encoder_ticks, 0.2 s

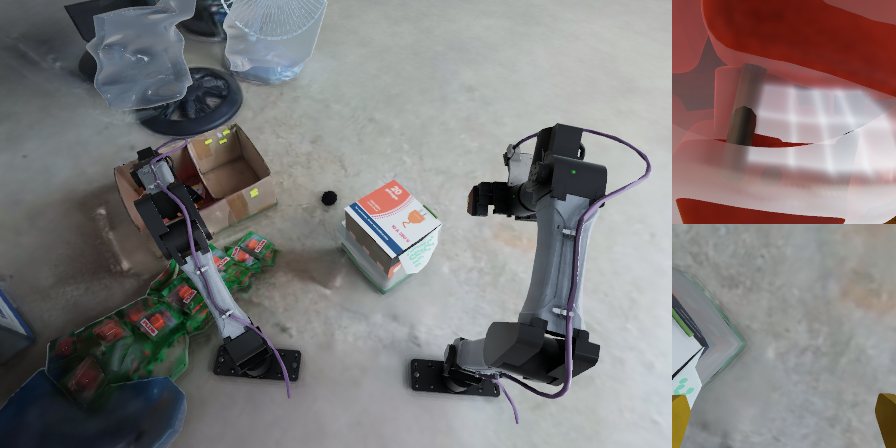R joints -13 78 97 -82 -6 -10, 280 -277 305, 47 0 -88, -2 -100 -1, 93. L joints 38 134 110 -55 6 -18, 406 516 35, 22 3 -97, 79 -58 17, 54. Camera -180 36 894, 56 4 -83, 7 -100 0
1902,2935,3157,1111,1981,1933,93,2475,3567,3298,1421,2120,1846,54

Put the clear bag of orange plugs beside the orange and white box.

1902,2935,3157,1111,1981,1933,93,2477,3540,3387,1302,2126,1847,14
